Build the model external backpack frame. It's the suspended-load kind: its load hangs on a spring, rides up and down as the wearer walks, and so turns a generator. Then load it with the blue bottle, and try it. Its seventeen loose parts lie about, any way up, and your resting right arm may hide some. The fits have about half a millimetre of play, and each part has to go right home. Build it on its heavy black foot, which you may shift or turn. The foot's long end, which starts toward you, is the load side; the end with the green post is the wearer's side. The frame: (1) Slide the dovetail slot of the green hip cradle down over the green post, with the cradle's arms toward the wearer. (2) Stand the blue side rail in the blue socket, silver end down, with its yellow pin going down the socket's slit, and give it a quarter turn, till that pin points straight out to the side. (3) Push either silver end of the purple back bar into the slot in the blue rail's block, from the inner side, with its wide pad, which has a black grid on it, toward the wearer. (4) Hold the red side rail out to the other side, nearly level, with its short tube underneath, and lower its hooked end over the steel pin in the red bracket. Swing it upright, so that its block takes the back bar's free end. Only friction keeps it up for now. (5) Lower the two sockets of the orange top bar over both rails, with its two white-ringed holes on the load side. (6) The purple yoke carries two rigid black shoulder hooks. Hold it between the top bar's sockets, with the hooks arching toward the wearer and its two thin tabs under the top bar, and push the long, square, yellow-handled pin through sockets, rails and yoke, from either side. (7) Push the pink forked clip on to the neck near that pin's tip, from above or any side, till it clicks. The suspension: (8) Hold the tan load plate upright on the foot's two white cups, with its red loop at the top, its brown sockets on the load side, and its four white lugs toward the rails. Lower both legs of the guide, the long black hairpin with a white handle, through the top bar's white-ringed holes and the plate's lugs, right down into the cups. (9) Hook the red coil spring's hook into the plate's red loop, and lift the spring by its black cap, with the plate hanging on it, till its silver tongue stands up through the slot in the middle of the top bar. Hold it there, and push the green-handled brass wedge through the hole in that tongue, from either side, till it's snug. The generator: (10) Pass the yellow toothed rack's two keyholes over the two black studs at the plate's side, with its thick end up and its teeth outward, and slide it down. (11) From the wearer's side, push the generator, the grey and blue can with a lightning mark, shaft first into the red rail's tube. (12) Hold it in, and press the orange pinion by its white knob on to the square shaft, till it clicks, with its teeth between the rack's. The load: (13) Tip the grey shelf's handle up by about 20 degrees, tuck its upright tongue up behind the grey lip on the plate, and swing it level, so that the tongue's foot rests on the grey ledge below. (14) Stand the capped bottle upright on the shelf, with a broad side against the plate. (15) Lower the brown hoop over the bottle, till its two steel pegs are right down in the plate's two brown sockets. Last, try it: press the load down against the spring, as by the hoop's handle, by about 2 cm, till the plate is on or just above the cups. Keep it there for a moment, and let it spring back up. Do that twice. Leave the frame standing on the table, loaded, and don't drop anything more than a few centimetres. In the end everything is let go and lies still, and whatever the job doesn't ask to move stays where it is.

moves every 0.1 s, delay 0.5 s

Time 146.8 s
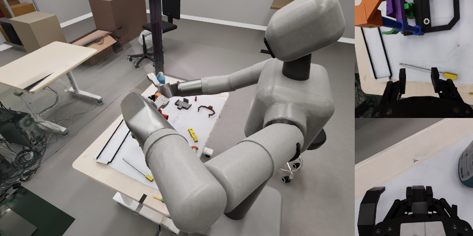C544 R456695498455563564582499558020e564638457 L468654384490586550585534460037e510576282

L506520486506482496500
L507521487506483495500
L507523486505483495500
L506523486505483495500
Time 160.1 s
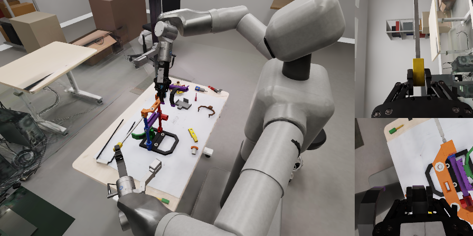C544 R481629414489583446431533564020e564568473 L444649362462499593498600500016e521599269

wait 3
L502500504
L503500507
L504500508
L503500506
L503500506
L503500506
L503500506
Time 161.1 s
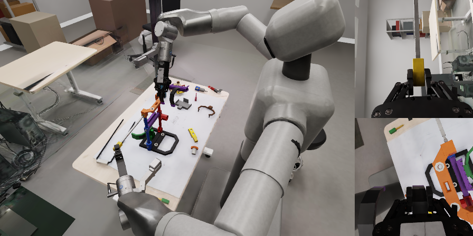C544 R481629414489583446431533564020e564568473 L444649363462499592498600500016e521599269

L502500505
L502500505
L502500506
L502500505
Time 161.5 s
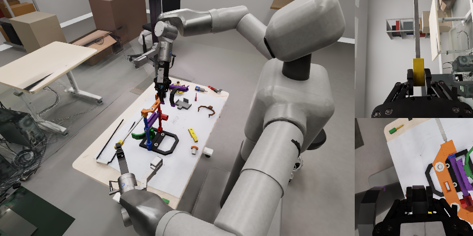C544 R481629414489583446431533564020e564568473 L445649364462499592498600500016e521599269

L502500503
L501500502
hold
hold
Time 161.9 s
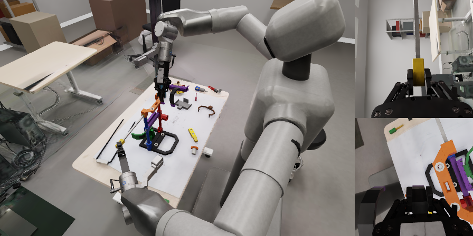C544 R481629414489583446431533564020e564568473 L445649366462499592498600500016e520599269

R494490512502508502490
R487480523503515503490
R482478523503516504490
R480483517504516503490e505488498
R478490511504517503490e501486493
R476494510506517504490
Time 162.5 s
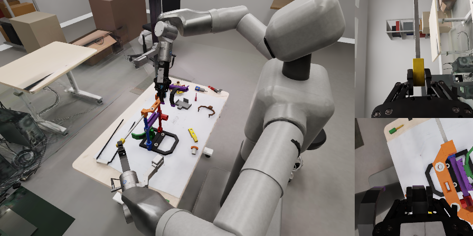C544 R481628415488584447433533566020e564567473 L445649366462499592498600500016e520599269

R476500508505516503490
R474502506504516503490
R473506507505516503490e491489482
R474507508505516503490e489492481
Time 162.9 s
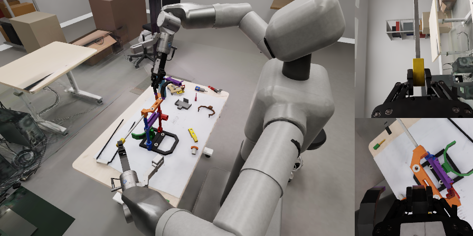C544 R473621423472585455449527582020e566565474 L446649367462499592498600500016e520599269

R475510513506516503490
R475512514505517503490
R478516515505517502490
R481519513503516502490
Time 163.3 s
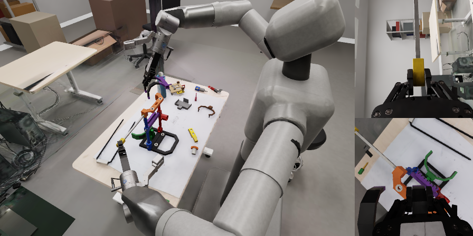C544 R462621426459586469470519593020e564562470 L446649367462499593498600500016e520599269

R485523511501516503490
R488525514502516503490
R495529511503515502490
R499528509503513501490e493529502
